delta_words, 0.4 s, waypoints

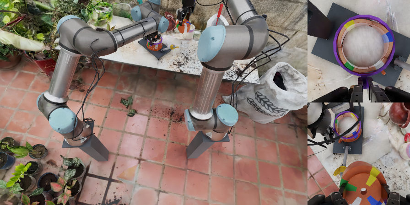R 199 664 956, -3 100 -1, 70 3 72, 64. L -2 850 974, -5 100 -4, 92 3 -38, 11. Camera 947, 2 87 49, 100 -2 0

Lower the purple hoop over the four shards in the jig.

R right 0 tipaway 0 close 41 L down 13 near 1 tipaway 0 close 8
